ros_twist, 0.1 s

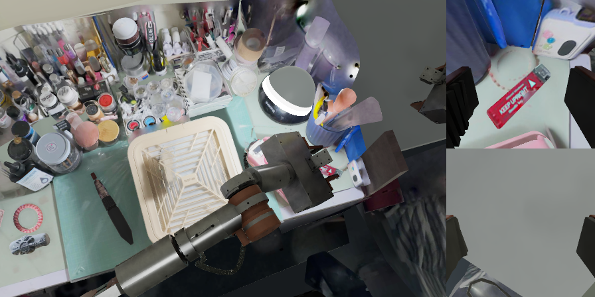R 461 -438 105, 30 2 -95, 63 -76 18, 72. L 392 -186 63, 9 -71 -70, -99 -12 0, 59. Camera 218 88 1021, 27 -9 -96, -32 -95 0

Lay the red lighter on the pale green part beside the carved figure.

right_twist: {linear: {x: 0.000, y: 0.000, z: 0.000}, angular: {x: 0.00, y: 0.00, z: 0.00}}
right_gripper: {position: 0.072}
left_twist: {linear: {x: 0.006, y: 0.000, z: 0.002}, angular: {x: 0.00, y: 0.00, z: 0.00}}
left_gripper: {position: 0.058}
